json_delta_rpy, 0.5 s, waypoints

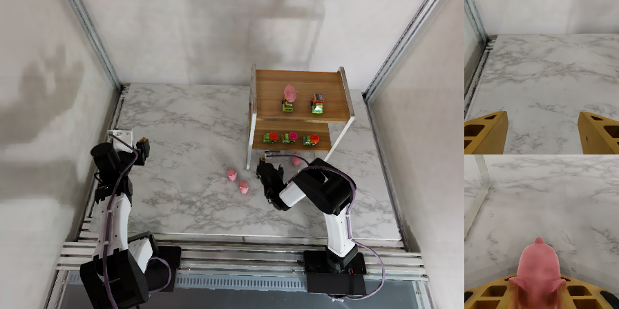R 383 -100 15, 91 -1 -41, -1 -100 1, 21. L 336 369 212, 93 -2 -36, -2 -100 0, 49. Camera -127 47 978, 48 0 -88, 3 -100 2

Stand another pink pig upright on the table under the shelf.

{"right": {"position": {"x": 1.6, "y": 4.8, "z": -2.2}, "rotation": {"roll": 0.2, "pitch": 0.1, "yaw": 0.8}, "grip": 0.21}, "left": {"position": {"x": 0.0, "y": -0.6, "z": -0.6}, "rotation": {"roll": 0.6, "pitch": 0.5, "yaw": -0.4}, "grip": 0.54}}
